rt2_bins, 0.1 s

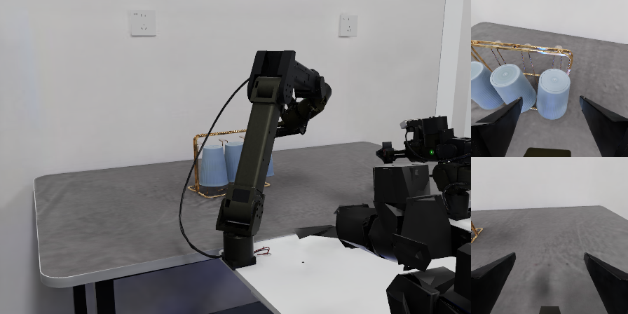R 239 -313 121, 97 -4 -24, -5 -100 -4, 94. L 404 7 169, 76 27 -59, 33 -95 -2, 82. Camera -806 684 449, 88 -41 -24, -42 -91 0

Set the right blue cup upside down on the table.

0 128 128 128 128 128 128 2 129 126 128 128 128 128 37
